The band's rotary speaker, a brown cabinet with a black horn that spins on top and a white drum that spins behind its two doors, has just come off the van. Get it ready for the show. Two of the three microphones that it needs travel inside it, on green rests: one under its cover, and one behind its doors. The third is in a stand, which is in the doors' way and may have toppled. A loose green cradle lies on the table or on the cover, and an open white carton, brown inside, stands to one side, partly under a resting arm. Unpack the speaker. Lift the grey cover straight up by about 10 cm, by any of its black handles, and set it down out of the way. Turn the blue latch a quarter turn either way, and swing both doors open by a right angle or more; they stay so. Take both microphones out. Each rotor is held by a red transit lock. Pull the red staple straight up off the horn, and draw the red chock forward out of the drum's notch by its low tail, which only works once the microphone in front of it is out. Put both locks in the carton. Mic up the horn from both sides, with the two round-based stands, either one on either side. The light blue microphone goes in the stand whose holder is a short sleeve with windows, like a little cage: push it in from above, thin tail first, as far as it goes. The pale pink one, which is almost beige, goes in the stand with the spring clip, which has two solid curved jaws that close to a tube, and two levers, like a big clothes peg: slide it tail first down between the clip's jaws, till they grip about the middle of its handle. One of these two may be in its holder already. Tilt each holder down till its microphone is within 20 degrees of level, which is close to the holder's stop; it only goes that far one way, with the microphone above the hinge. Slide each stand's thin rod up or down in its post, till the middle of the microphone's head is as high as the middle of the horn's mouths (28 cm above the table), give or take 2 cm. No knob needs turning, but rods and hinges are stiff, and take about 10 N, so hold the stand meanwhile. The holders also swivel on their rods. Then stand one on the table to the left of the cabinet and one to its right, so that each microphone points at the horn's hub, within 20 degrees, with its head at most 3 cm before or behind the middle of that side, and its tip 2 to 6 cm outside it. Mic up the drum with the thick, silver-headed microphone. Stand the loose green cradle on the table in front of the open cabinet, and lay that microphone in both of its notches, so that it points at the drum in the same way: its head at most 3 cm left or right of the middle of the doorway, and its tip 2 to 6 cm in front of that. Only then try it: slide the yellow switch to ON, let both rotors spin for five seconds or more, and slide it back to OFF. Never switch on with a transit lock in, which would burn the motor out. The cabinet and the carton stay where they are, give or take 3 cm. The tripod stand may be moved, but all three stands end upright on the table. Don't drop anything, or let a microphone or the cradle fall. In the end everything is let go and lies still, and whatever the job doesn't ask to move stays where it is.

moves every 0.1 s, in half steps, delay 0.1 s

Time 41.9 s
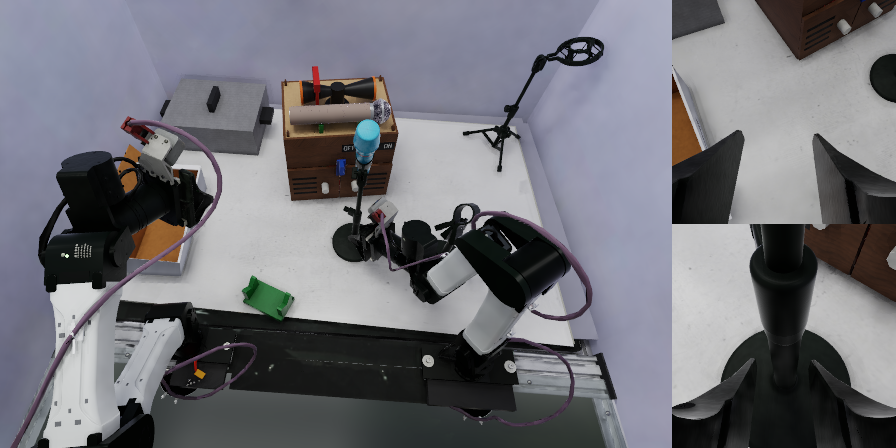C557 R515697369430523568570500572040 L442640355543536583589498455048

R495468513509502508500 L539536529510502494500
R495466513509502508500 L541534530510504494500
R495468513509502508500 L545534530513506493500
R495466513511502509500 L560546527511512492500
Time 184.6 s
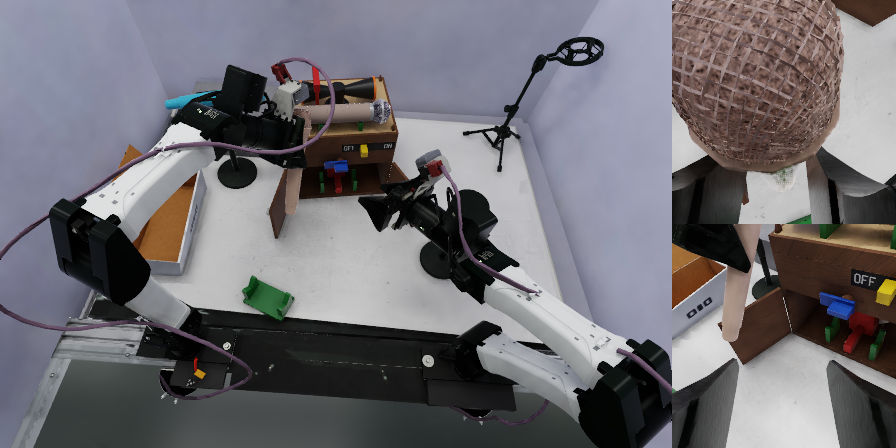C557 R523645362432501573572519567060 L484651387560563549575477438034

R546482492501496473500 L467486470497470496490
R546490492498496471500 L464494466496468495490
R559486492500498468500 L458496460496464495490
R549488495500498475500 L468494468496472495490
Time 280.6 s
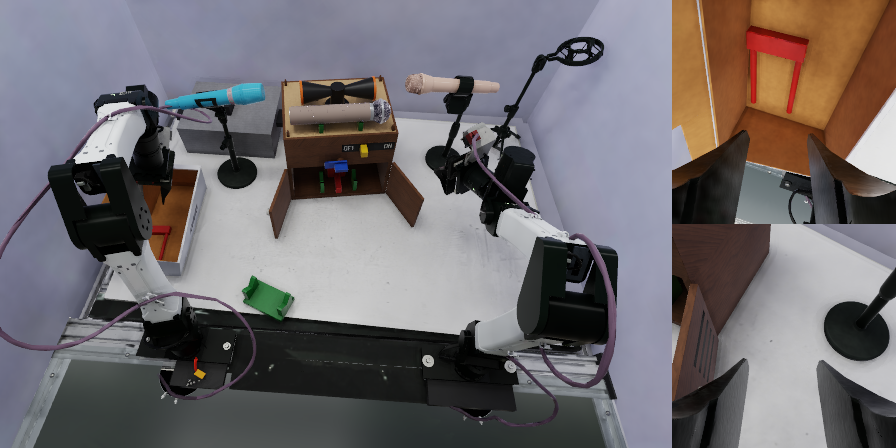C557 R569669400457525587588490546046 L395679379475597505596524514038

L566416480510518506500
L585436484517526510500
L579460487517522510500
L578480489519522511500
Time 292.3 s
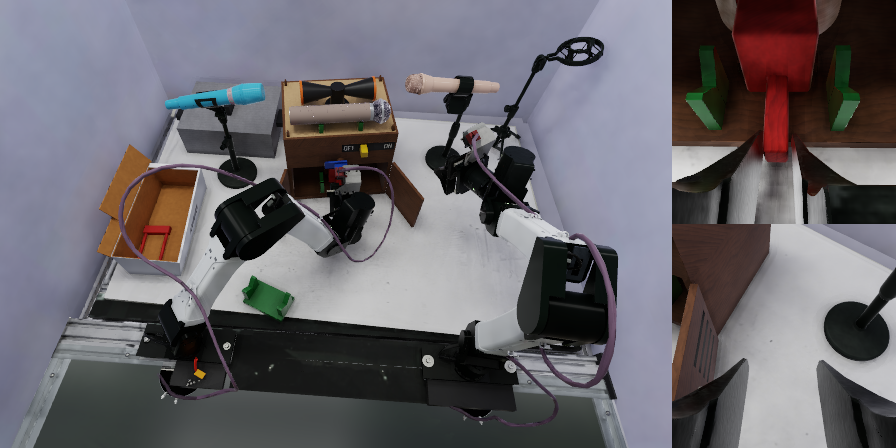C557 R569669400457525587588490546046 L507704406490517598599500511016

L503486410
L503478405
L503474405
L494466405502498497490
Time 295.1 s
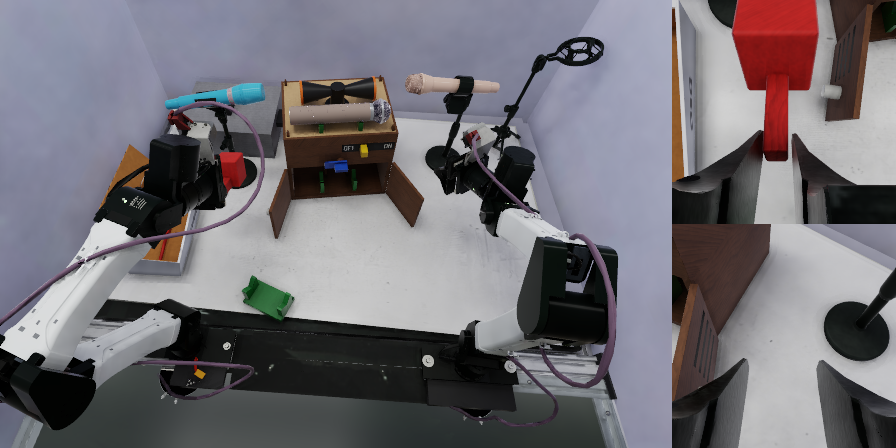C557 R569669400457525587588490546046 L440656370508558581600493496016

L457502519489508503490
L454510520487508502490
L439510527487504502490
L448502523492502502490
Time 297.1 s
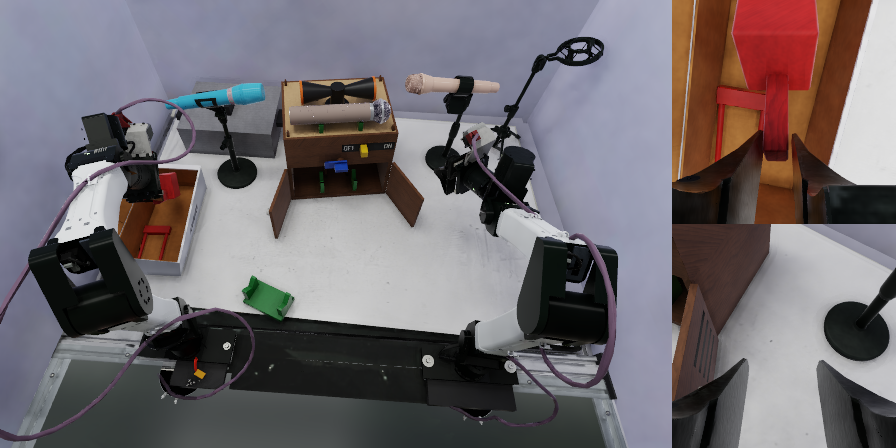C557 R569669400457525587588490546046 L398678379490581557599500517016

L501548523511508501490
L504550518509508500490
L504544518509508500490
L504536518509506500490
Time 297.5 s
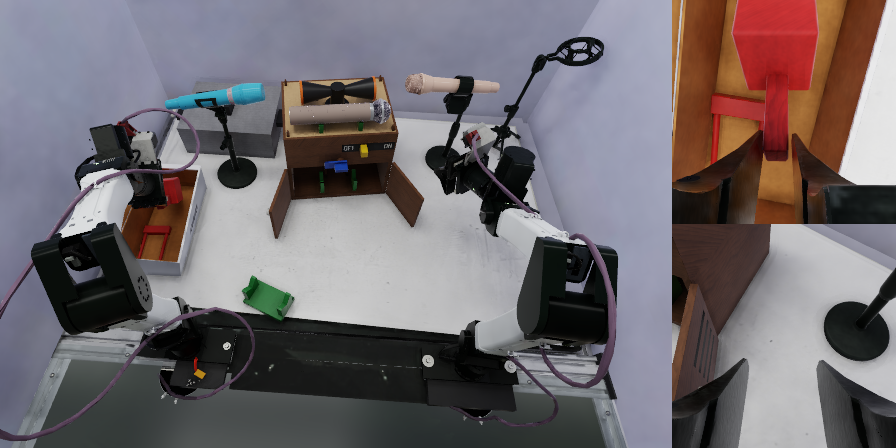C557 R569669400457525587588490546046 L398684380490581558599500517016

L504524518507506499490
L506522515507506499490
L505524512507506499490
L506530510504506500490
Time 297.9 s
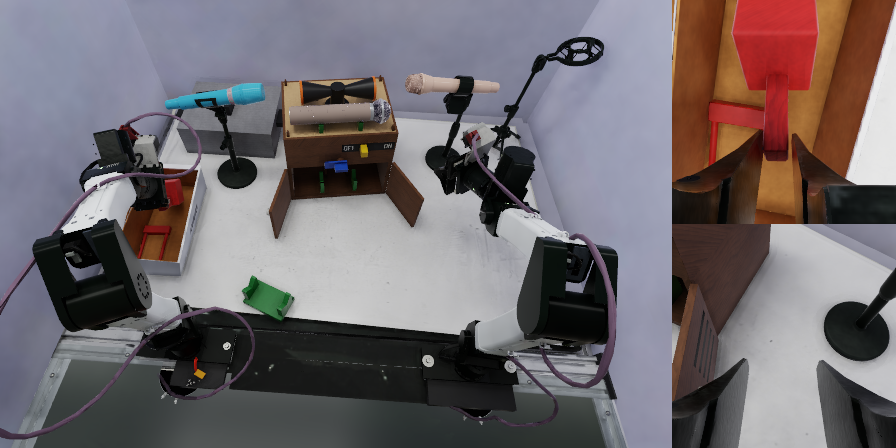C557 R569669400457525587588490546046 L397687381490580559599500517016

L507532508504506500490
L507528508504506500490
L507522508504506500490
L507516508504506500490
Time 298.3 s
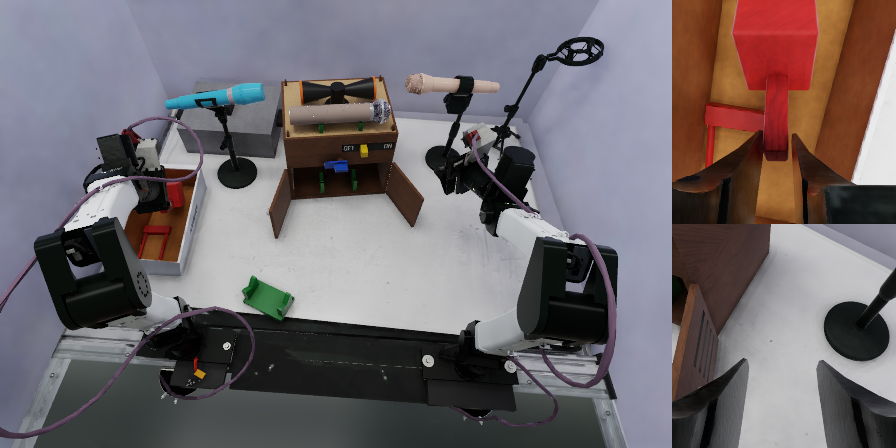C557 R569669400457525587588490546046 L397690381490580559599500517016

L506514510504506500490
L507514508504506500490
L508514507503506499490
L508514507503506499490
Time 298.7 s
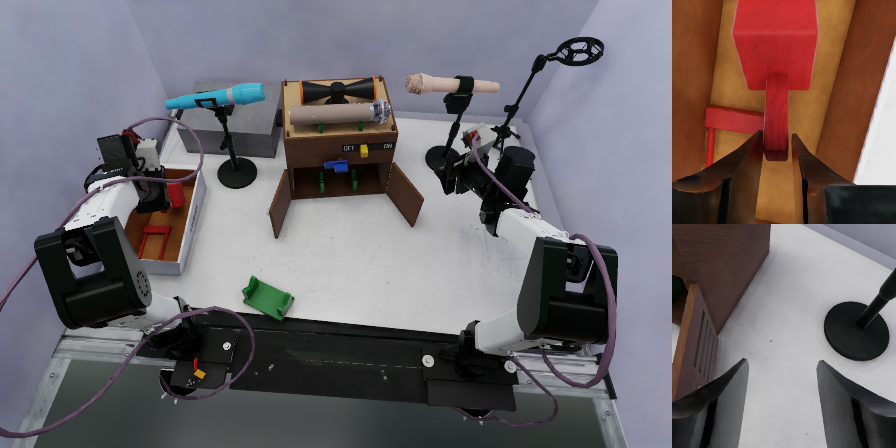C557 R569669400457525587588490546046 L397690382489579560599500517016

L509514505503506499490
L509514505503506499490
L509514505503506499490
L509514505503506499490
L509514505503506499490
L509514505503506499490
L509514505503506499490
L509512505503506499490
L506506506503506499490
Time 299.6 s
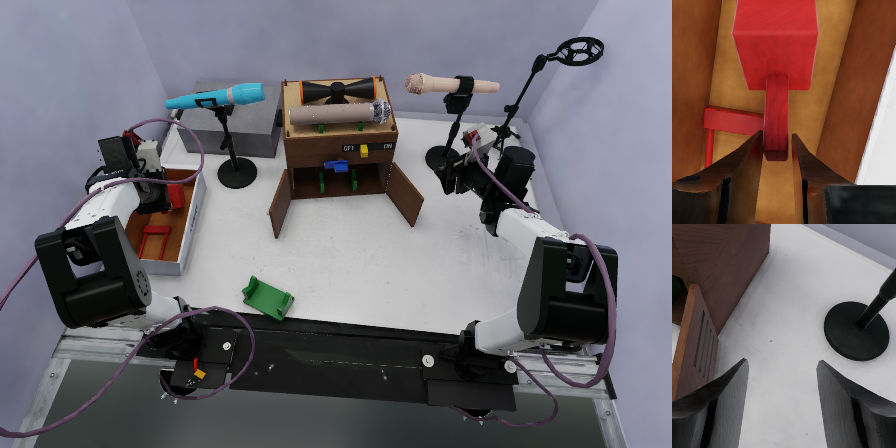C557 R569669400457525587588490546046 L397691382490579560599500517016

L504500505
L503498504
L503498504
L503500502
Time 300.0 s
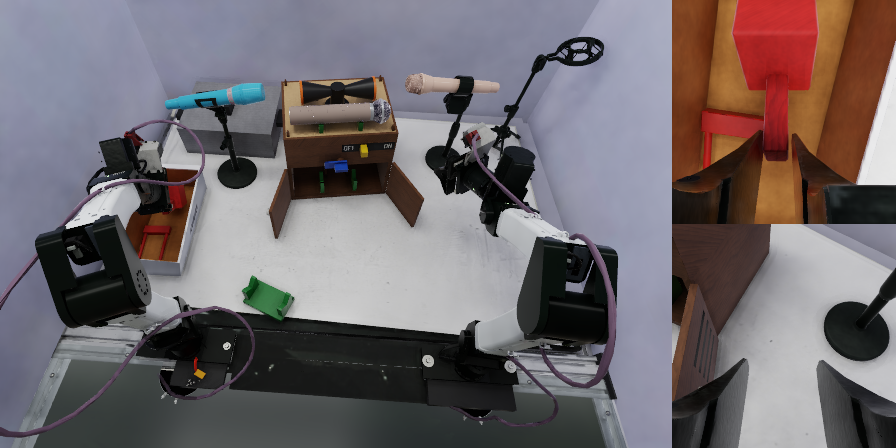C557 R569669400457525587588490546046 L397691382490579561599500515016

L503500502
L503500502
hold
L503500502
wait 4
R482502487497494498500 L502500501500500500514
R465504473496488495500 L501502498
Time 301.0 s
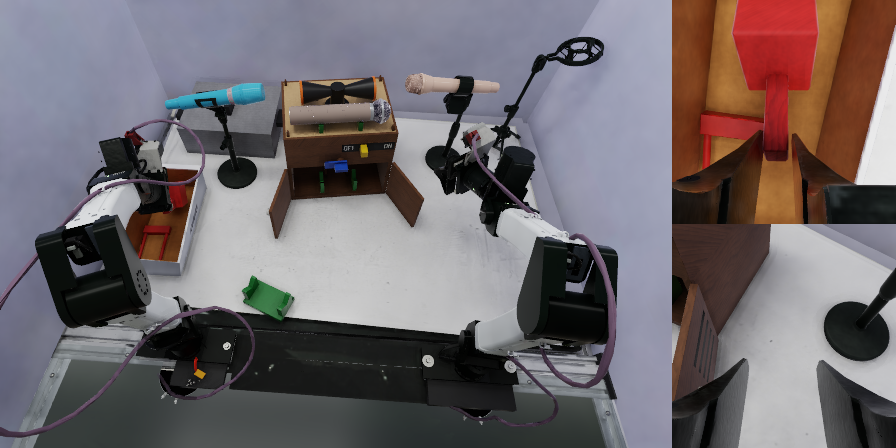C557 R569669400457525587588490546046 L398691382491579561599500514016

R441506458492480493500 L500502500500500500522
R427504443492474491500 L499502497498500499511
R425510437491474488500 L502502497498500499507
R424520432487472486500 L502504497
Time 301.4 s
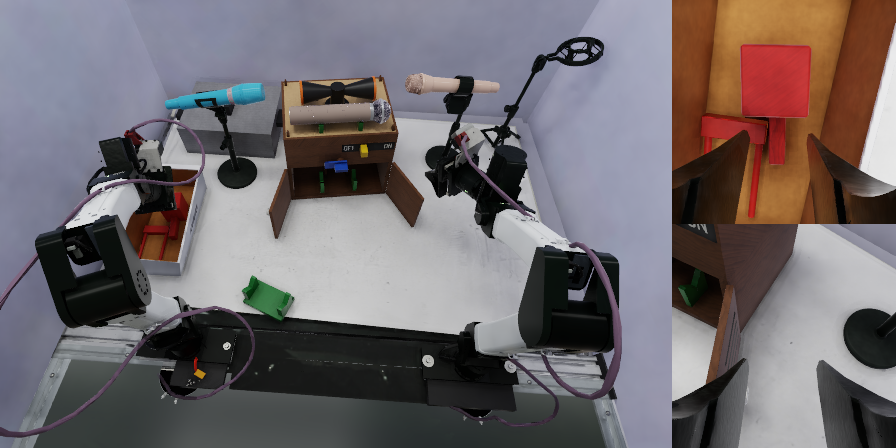C557 R561668397451527583584488554046 L398691383491578562599500514038

R424532427485472487500 L502504497
R425538426481470485500 L500504496
R447538440485478487500 L500504496
R448536441485480487500 L501490494
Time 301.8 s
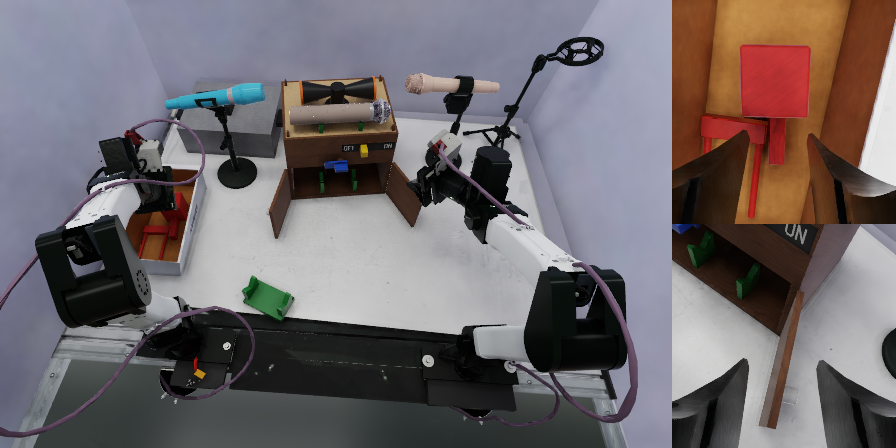C557 R548668388440532573574485566046 L398691383491578562599500514038

R447532440487478486500 L502476492
R433528432488474484500 L503464490
R453522446492480486500 L503462490
R454522447493482484500 L501440494
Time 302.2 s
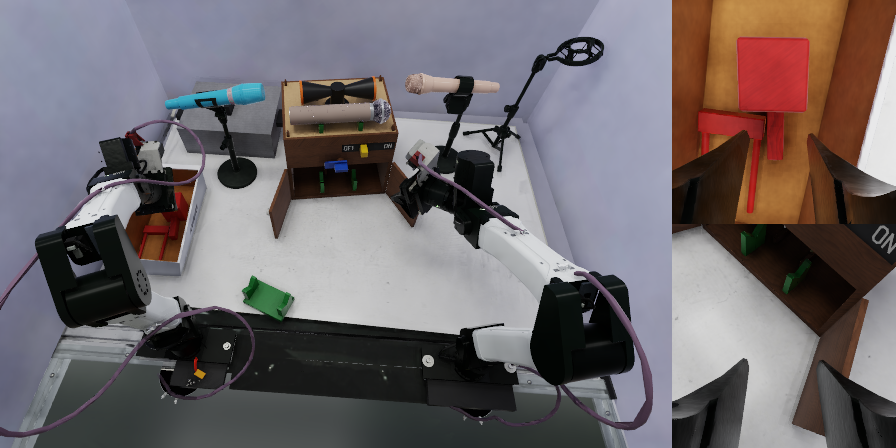C557 R539670382434538565565485575046 L398692382492579560599500514038

R453520448492482482500 L501424494
R438518440492476482500 L502412492
R455510454494482485500 L502426492
R458502460499484486500 L503430486
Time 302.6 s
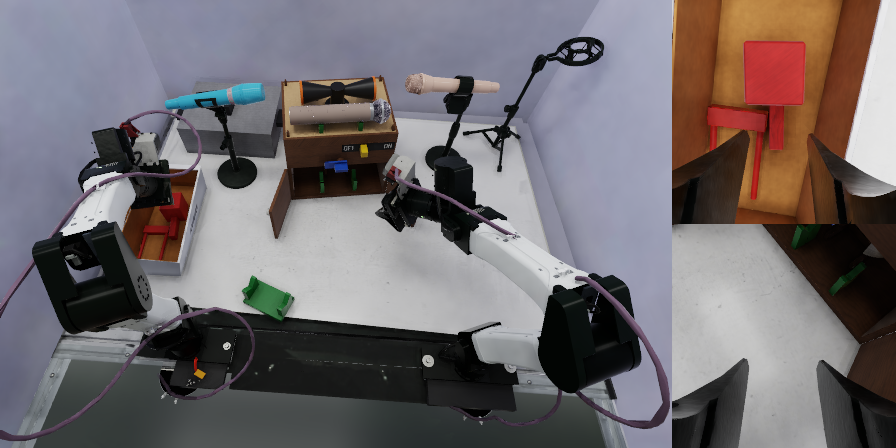C557 R528674372429546552551484584046 L398684382492578561599500514038

R454496463502482485500 L504434481
R438494451503476483500 L502424480
R431494447501472482500 L513410485501504503500
R434502449502472480500 L524406486502510505500
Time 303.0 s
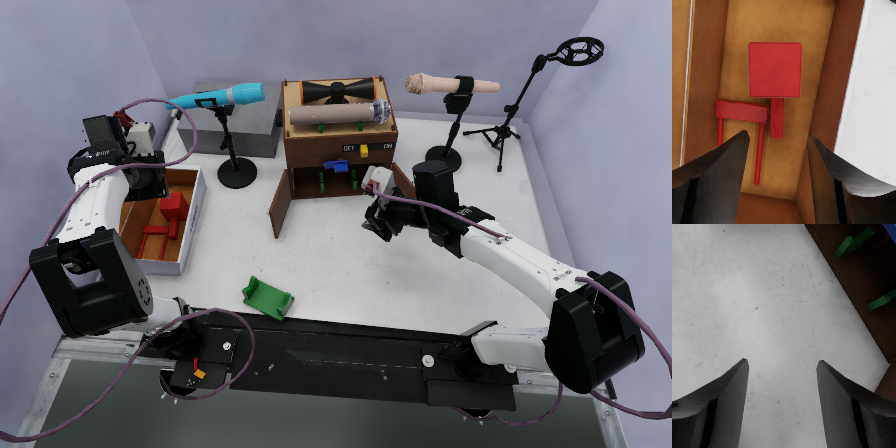C557 R519674364426551543539481590046 L399676382492579561599500513038

R440508455499474481500 L531412485501512507500
R441518453498472478500 L549428491501522514500
R442522451499468477500 L565442495501530519500
R455516461501474482500 L554456494499526518500
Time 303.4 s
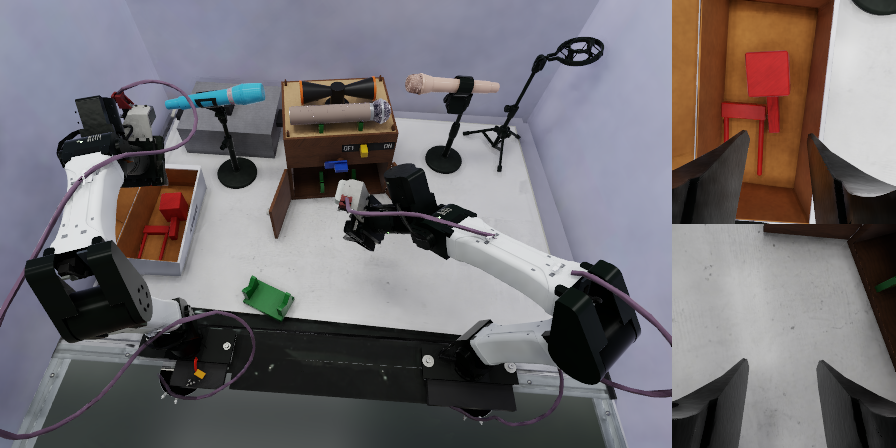C557 R507675356423556531522478595046 L403666382495577564600503505038

R454516460501468482500 L553454500502528522500
R453518457501464482500 L552450506506530526500
R444520452502456480500 L567446512508536530506
R442524444501450482500 L575444514510540531506
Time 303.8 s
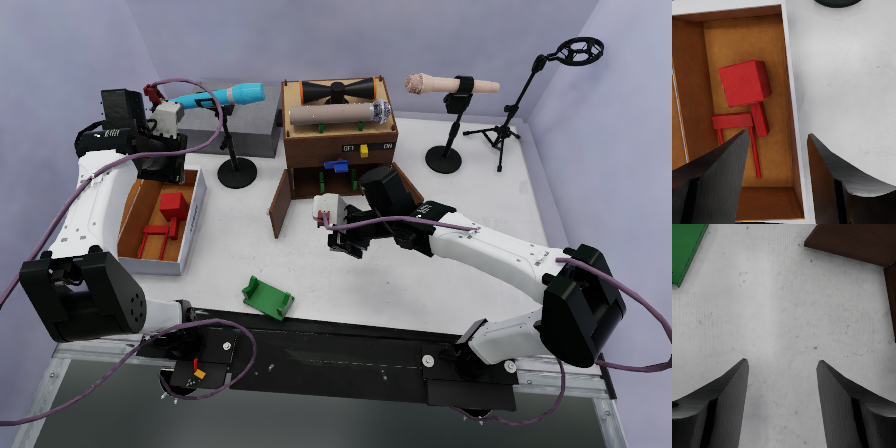C557 R500676351424561521507477597046 L412663384500577564599509490038

R449528444500446484500 L569440516512538532506
R454528444497444485500 L566442517514536533500
R458528444497442485500 L565446518514536533500
R462526442496440486500 L566450521514538533500
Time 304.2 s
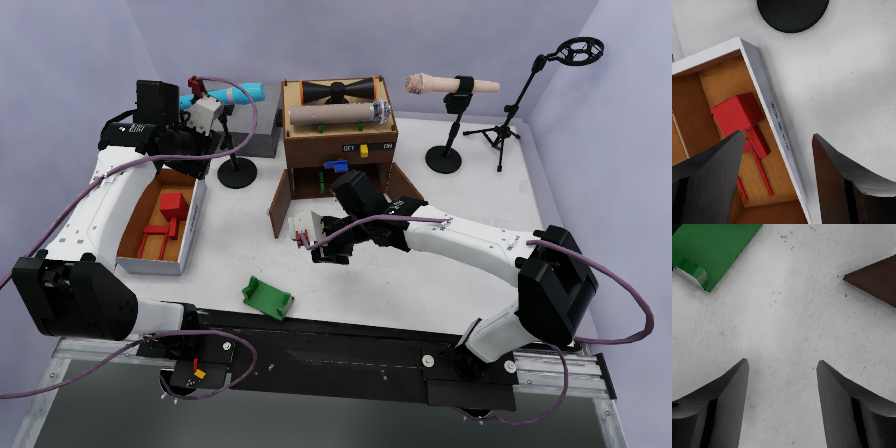C557 R490680344427568502479475595046 L429657387507573567590524464045

R467526440495440488500 L564452525514536533500
R470528439495440488500 L565448527516538532500
R472528440493440487500 L568444529519538531506
R471530438493438487500 L570442530522538531506
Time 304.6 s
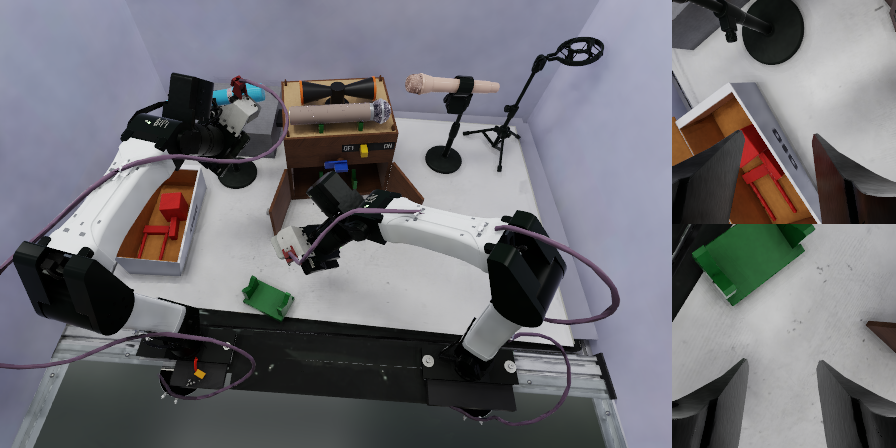C557 R485683339432572486457476587046 L440653390513572568578535448045

R474530437491438488500 L572440531523538529506
R477530434491438488500 L574440535525538528500
R492522445490454490500 L548448529520524521500
R494520446490456490500 L548446529523524520500
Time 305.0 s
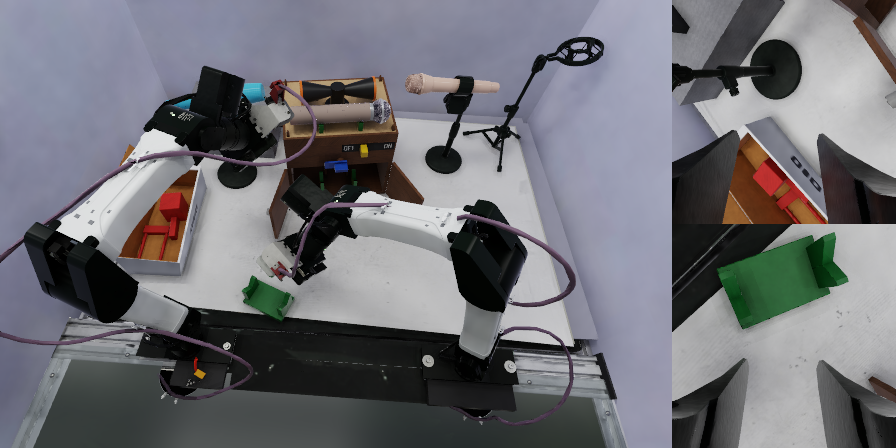C557 R477688333443575468432478570046 L455649393521570568556549433052

R495520444489454487500 L552444529523526520500
R493514452488462489500 L545446526522522515500
R494520449486462488500 L556444527523526515500
R504522447487464486500 L558444528525528516500
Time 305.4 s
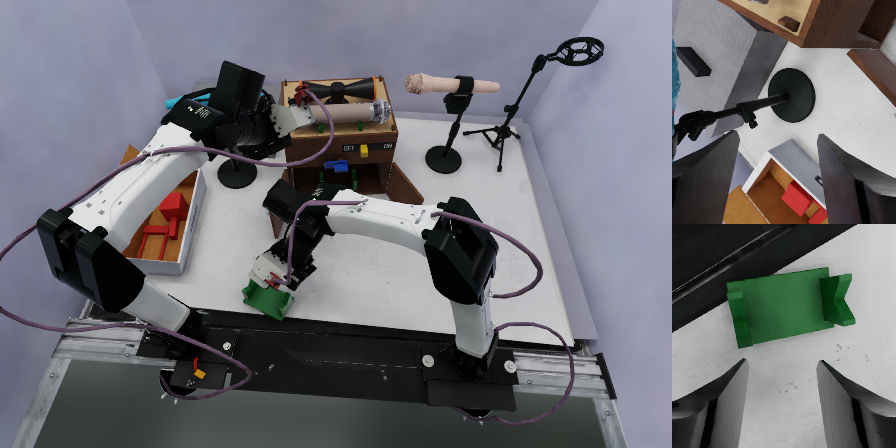C557 R473690329452577459419479555046 L463646396525567569541557429052

R507514456486470488500 L551446524523522513500
R510510462487480490500 L551446524523522513506
R519504467486488492500 L543448522521520512506
R518500471486494492500 L543448522522520510500
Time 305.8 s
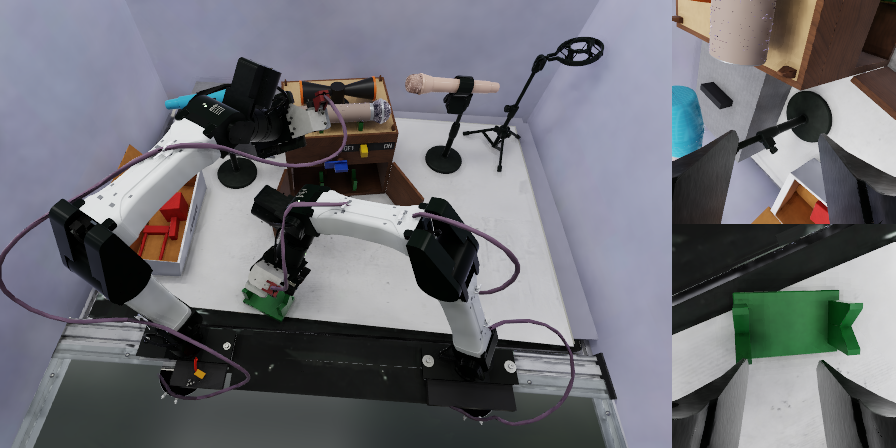C557 R471692327459579454413481545046 L472643399531565569527564428055

R517500473485494494500 L539450520520518509500
R515500474485496494500 L527458513516510504500
R514500476487496495500 L523458513514508503500
R513500477487498495500 L522458510513508501500
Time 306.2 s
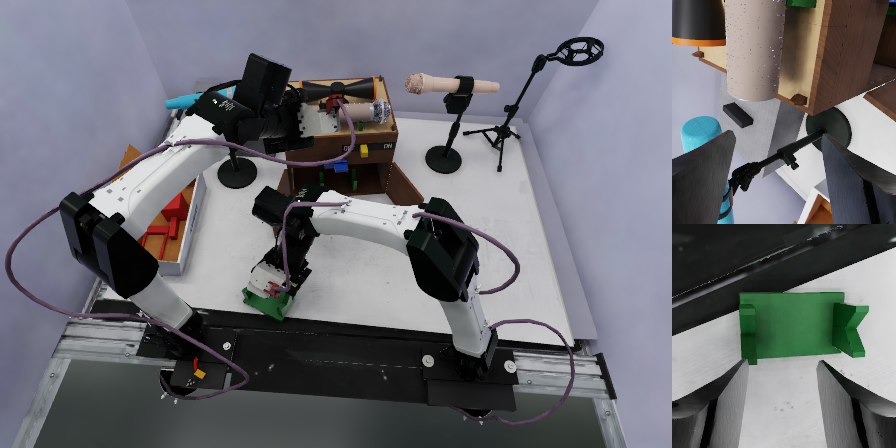C557 R472692326460579453412481544046 L477641401534563570517569429057

R513500477487498495500 L524458511513508501500
R513500477487498495500 L524460511513508501500
R514500476488498493500 L525462509513508501500
R514500476488498493500 L525462509513508501500
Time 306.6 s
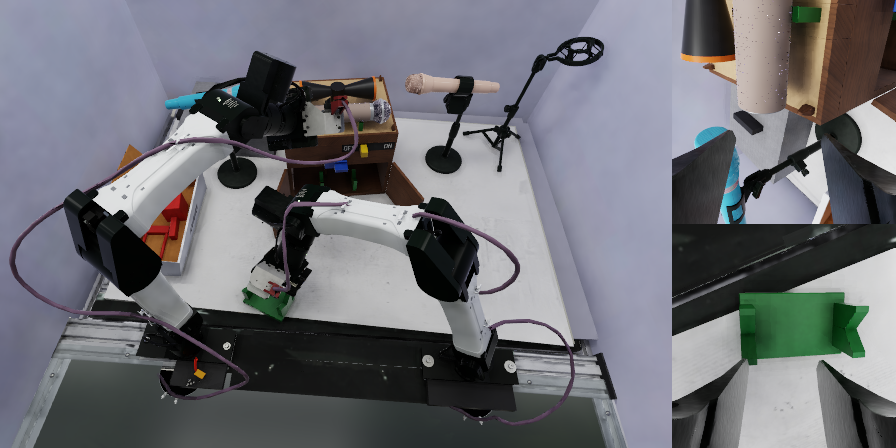C557 R472692326460578453412482544046 L479639402535562570512571431057

R512500479488498493500 L523462508512508500500
R511500481490498494500 L517462507511504497500
R508500482489498496500 L513464505509502496500
R507500483490498497500 L510466503507500495500
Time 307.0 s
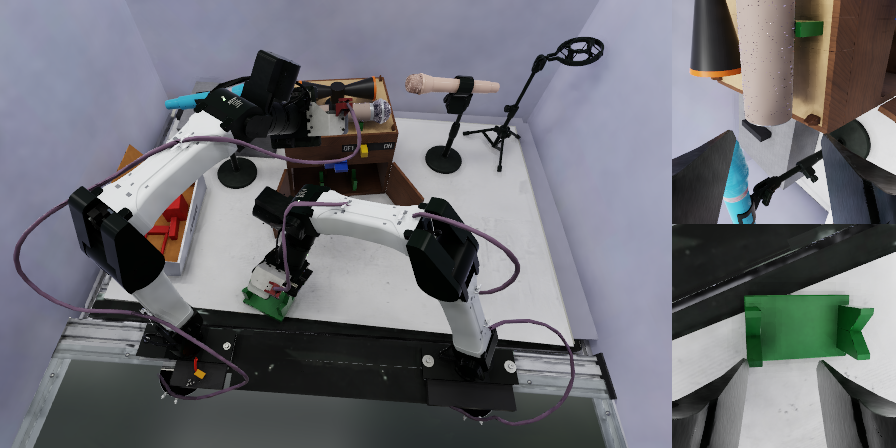C557 R472692325461578452412483544046 L481639403536562570508573432057

R507500483490498497500 L508468502507500495500
R509500484491498495500 L508468502507500495500
R509500484491498495500 L507470499507500495500
R509500484491498495500 L507470499507500495500
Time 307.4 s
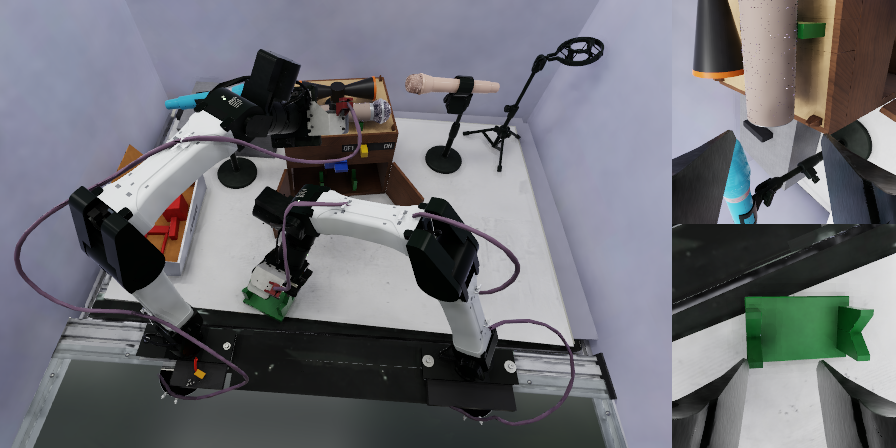C557 R472692325461578451412483544046 L481638403537561570508573432057

R506500485491498495500 L507470499507500495500
R506500485491498495500 L506470501507500495500
R505500487493498496500 L506472501507500495500
R504502489495498497500 L506472501506500497500
R504504489495498497500 L504472500506500497500
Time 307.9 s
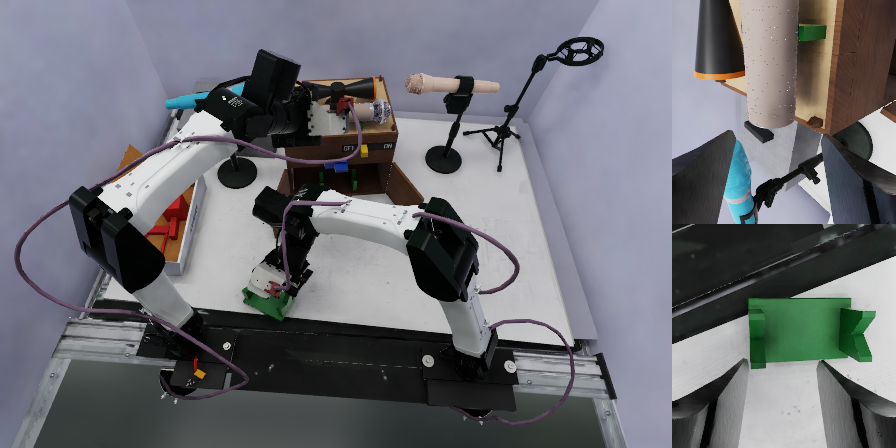C557 R473692325461578450412484544046 L482638403537561570508573432057

R504504489495498497500 L504474500505500496500
R504504489495498497500 L503476499505500496500
R504504489495498497500 L503476499505498496500
R504504489495498497500 L503476499505498496500
R506504490495498497500 L502476501505498496500
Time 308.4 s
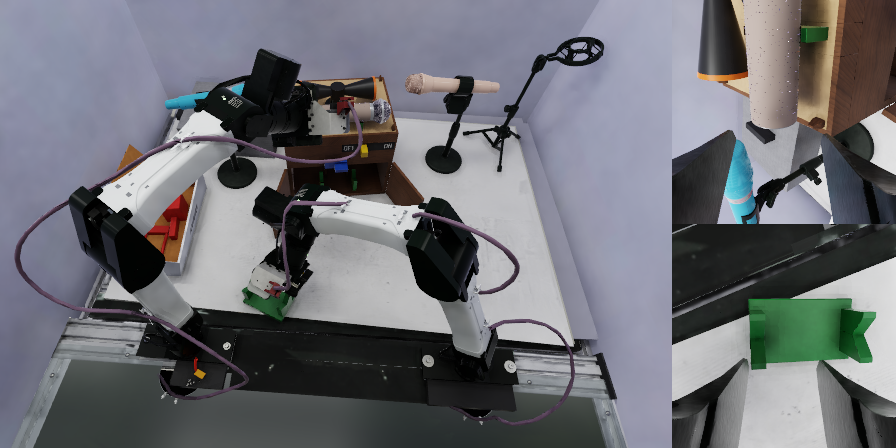C557 R473692324462578450411484544046 L482638403537561570508573433057

R504502493 L502476501505500496500
R502502497 L502476501
L502476501
L502476501505498496500
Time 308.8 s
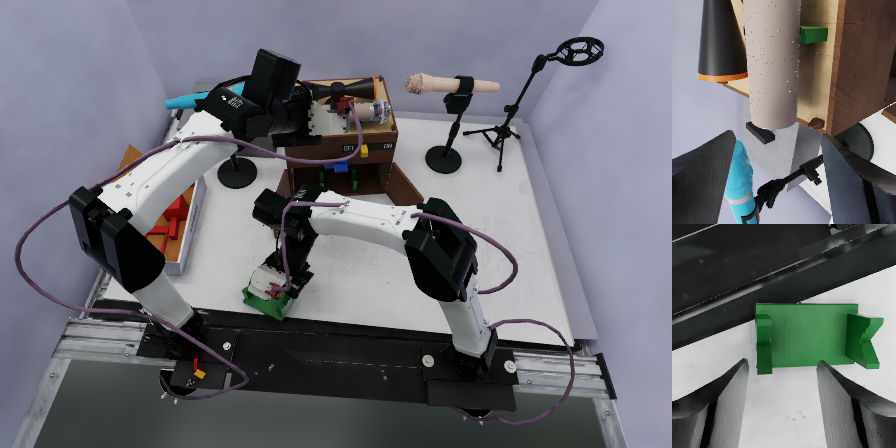C557 R473692323463577448411486543046 L482638403537561570508573432057

L502476501505498496500
L502476501505498496500
L502476501505498496500
L502476501505498496500
L502480501
L500490500
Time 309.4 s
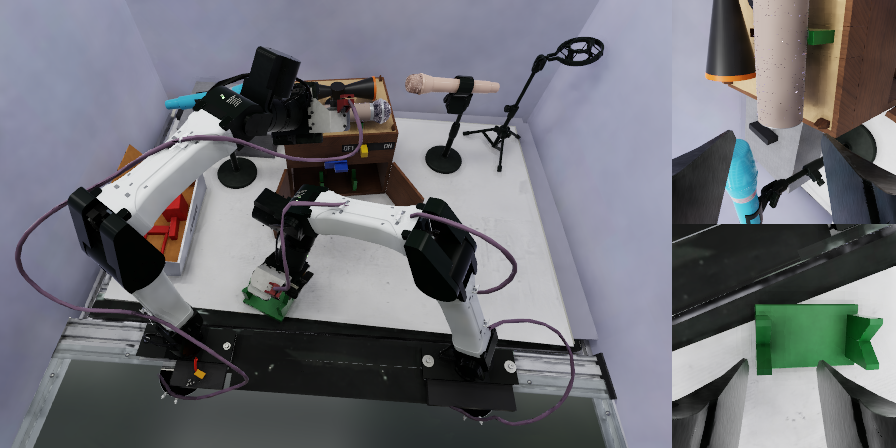C557 R473692323463577448411486543046 L483636404538559571509574434057

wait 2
R503518499497500496500
R504536497493500492500
R506556494492500486500
R507566495491500483500
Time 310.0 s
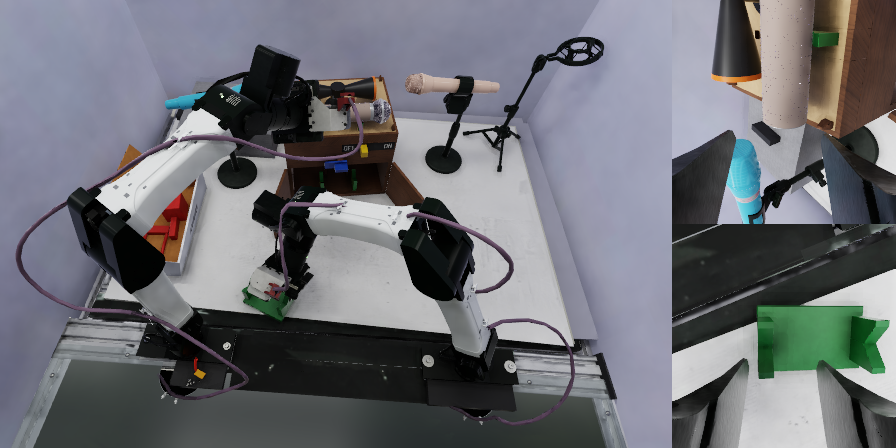C557 R473695323465577447411489543046 L483635404539558571509575434057

R507554495493500487500
R505540496494500490500
R504530497497500494500
R502530497497500494500
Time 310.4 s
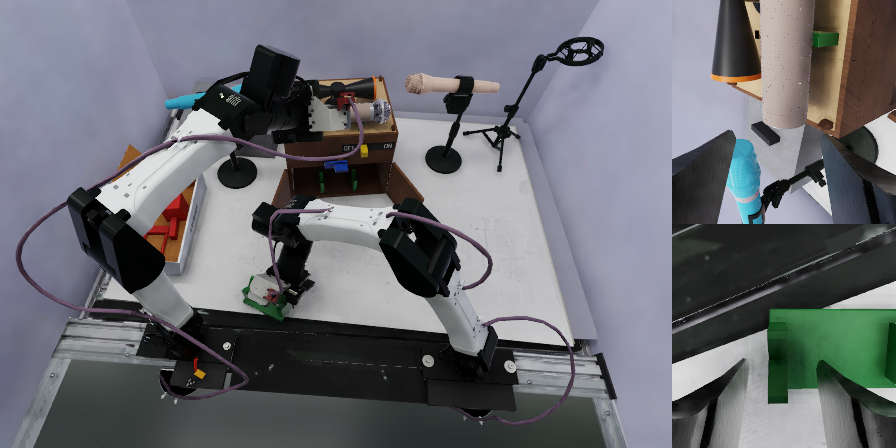C557 R475704322471577443410498544046 L483635403538558571509575434057

R502522497498500495500
R501514498
hold
hold
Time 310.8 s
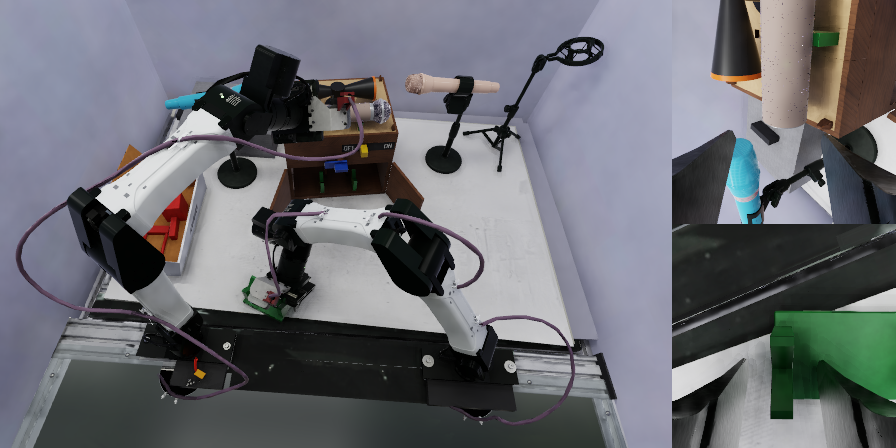C557 R475707322473577442410501544046 L483635404538558572510574434057

R497498501500500500460
R497498501500500500460
R499498502500500500467
R501500498500500500489
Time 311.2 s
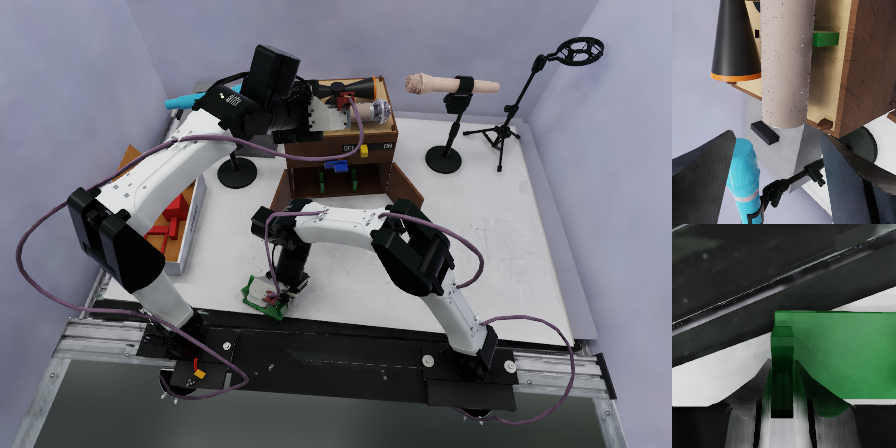C557 R475707322473577442410501544012 L483635404538558572510574434057

R503502499500500500489
R503500499500500500489
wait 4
R503484499
R503466499
R511444509500508500490
R520424518500516500490
R534428538503530504490
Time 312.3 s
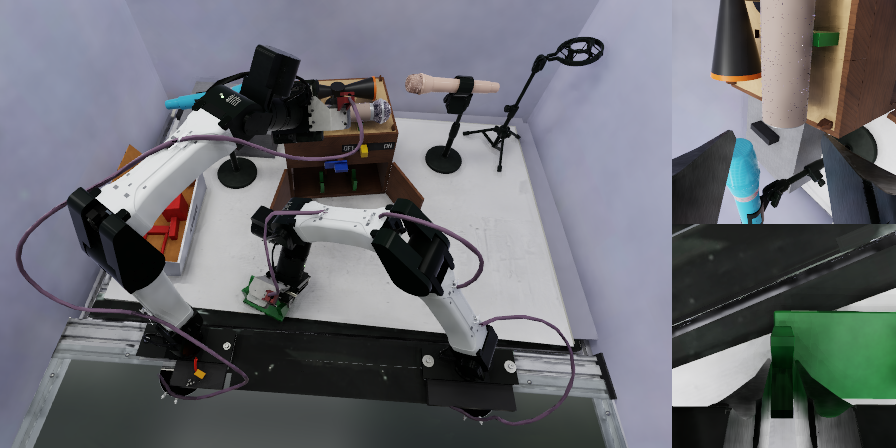C557 R476706321474577441410503544012 L483635403538558572510574434057

R546430553504544505490
R559442566503554506490
R558460572504558505490
R553476569504556505490
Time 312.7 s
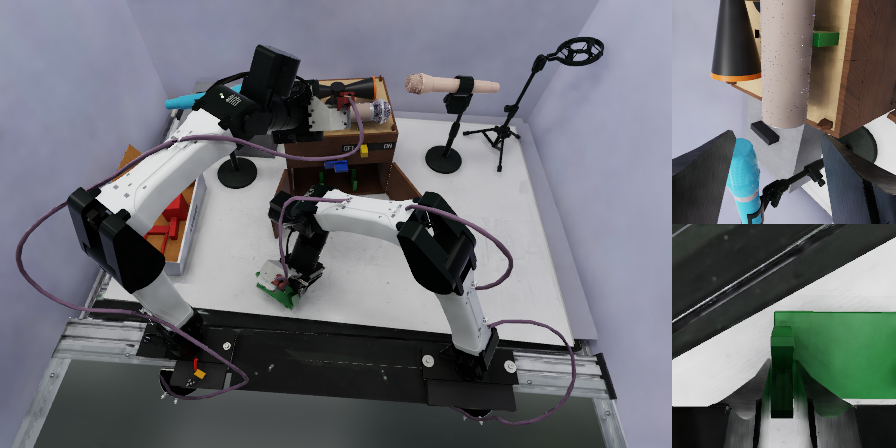C557 R484699327465577446419505559012 L483635403538558572510574434057

R547480568506556506490
R548480570508556507490
R547474575509558508490
R549474580511558509490
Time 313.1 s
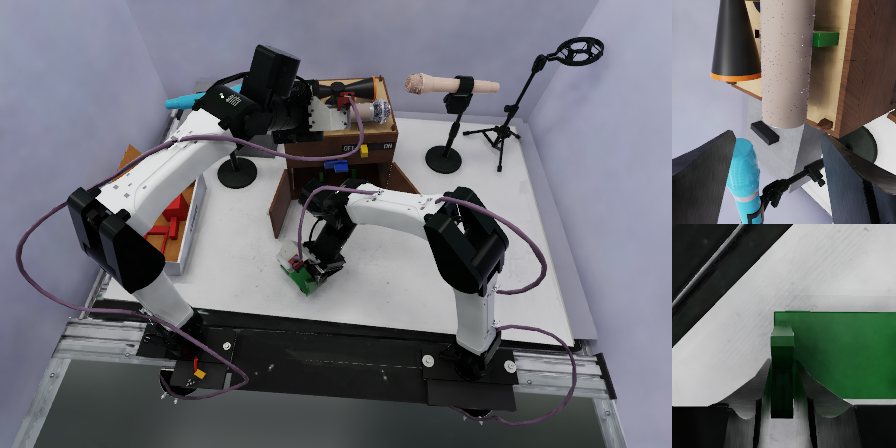C557 R493699335454577455437507577012 L483635403538558572510574434057

R551476581512558507490
R553480581511558504490
R553482581511558504490
R553486581512558502490
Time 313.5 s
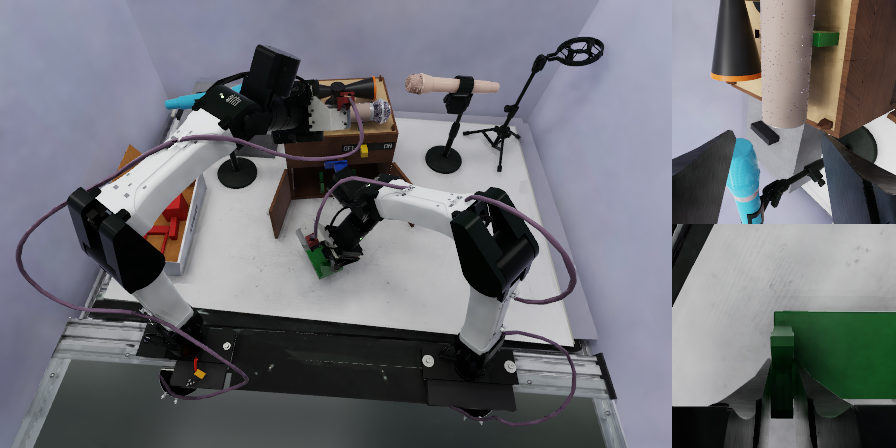C557 R501698344443576469459507591012 L483635403538558572510574434057

R553490578512556502490
R538488563512542502490
R524502550514532503490
R514512540514522503490
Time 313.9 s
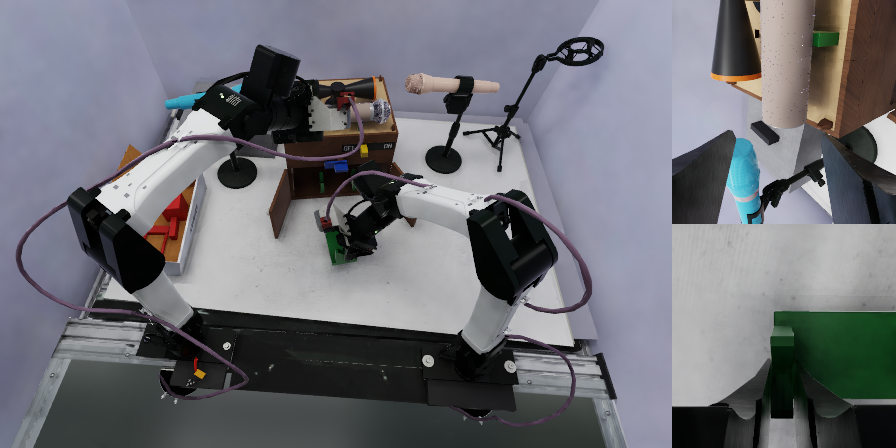C557 R509699352439577482481508598012 L483635403538558572510574434057

R509510533514518503490
R506510531514514503490
R501510531514510503490
R502514529514510503490
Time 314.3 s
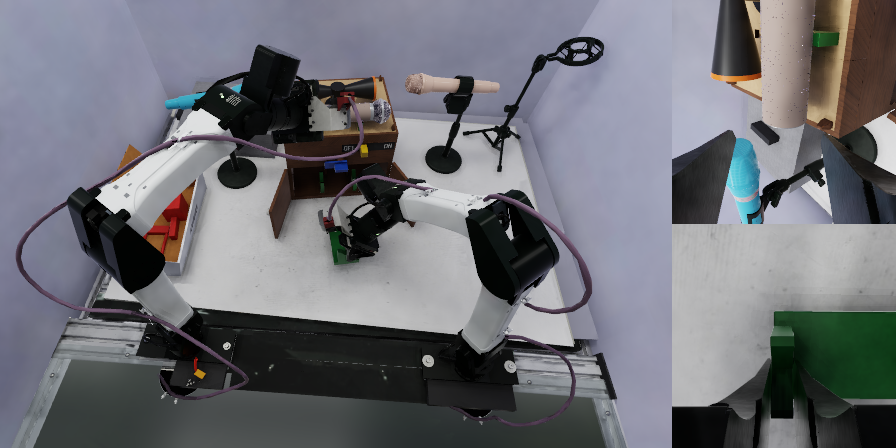C557 R510702352438577485486508599012 L483635403538558572510574434057

R503512527512510502490
R504508525511508501490
R504504525510508499490
R505504524510508499490
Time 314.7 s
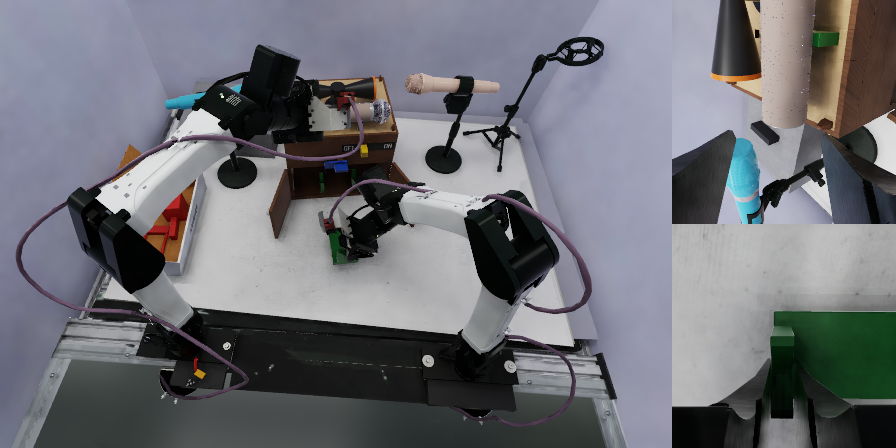C557 R510703353437576487486505599012 L483635403538558572510574434057

R505504524510508499490
R505508524509508500490
R505514524509508500490
R505516524509508500490
R507522520507508499490
R507526520507508499490
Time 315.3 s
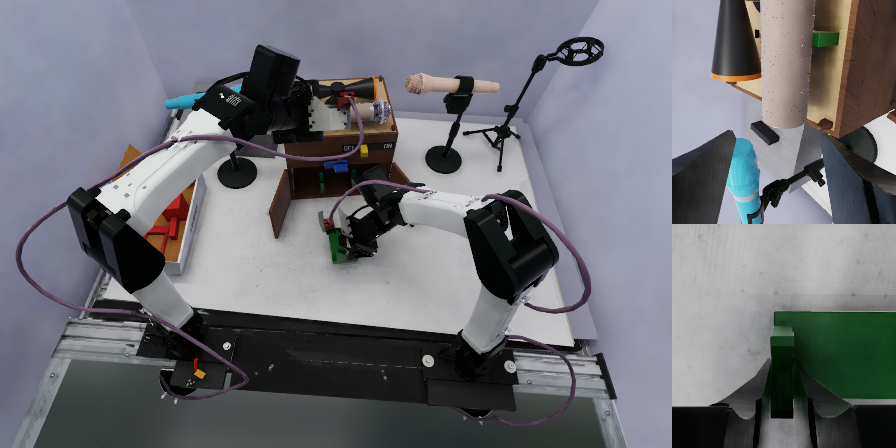C557 R509704354436576488486504599012 L483635403538558572510574434057

R507522520507508499490
R507516520507508499490
R506510522507508499490
R506508522507508499490
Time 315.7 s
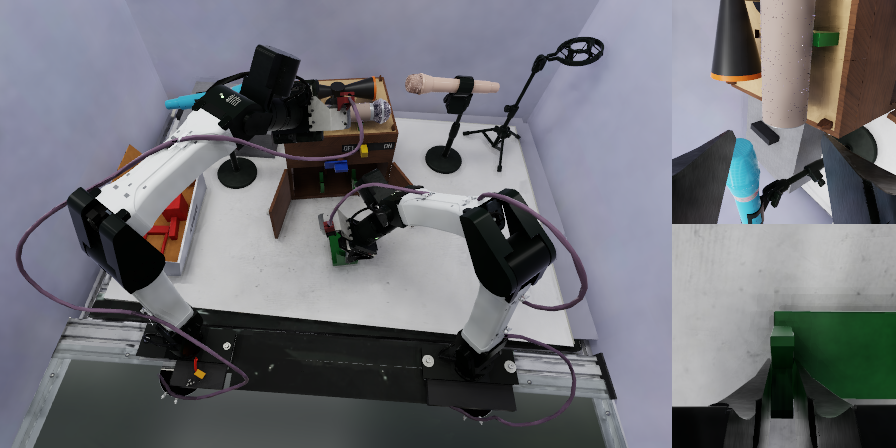C557 R510706353437576488486505599012 L483635403538558572510574434057

R507508520507508499490
R507508520507508499490
R507508520507508499490
R507508520507508499490
R507508520507508499490
R506506517507508499490
R507506513505506498490
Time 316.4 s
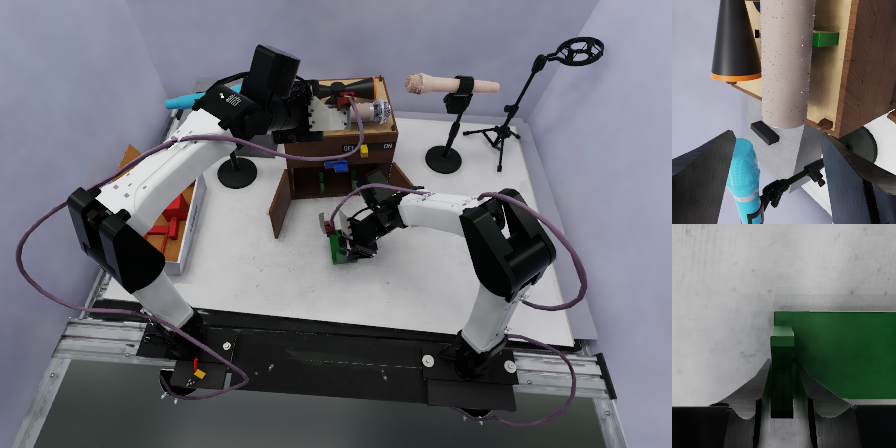C557 R510706355436576490487503599012 L483635403538558572510574434057

R506504506
R505502503
R506502501
R506500501
